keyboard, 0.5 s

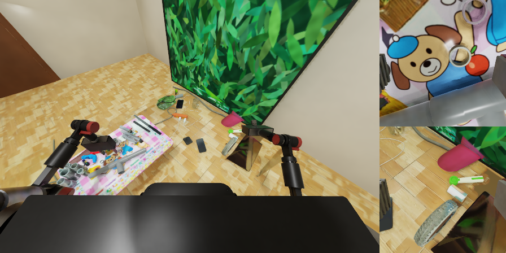R 406 652 509, 2 64 76, 100 -2 -1, 70. L -525 743 354, 0 100 0, 99 0 14, 70. Base. Camera 811, 1 79 61, 100 -1 0

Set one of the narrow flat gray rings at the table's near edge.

L> d22 f1 s6 x5
